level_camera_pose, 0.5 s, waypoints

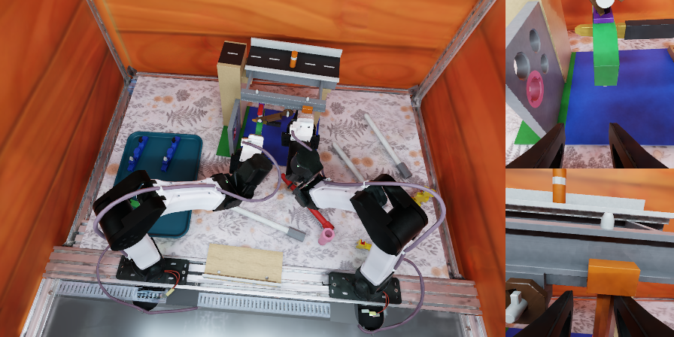R 154 700 546, 15 -14 98, 98 -10 -16, 31. L 8 801 489, 11 40 91, 99 6 -15, 34. Camera 940, 1 88 47, 100 -2 0
R539675387515486598598490484031 L502700372511540591599506485034

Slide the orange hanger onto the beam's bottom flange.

R540673385514484598599492485031 L502700372511540591599506485035
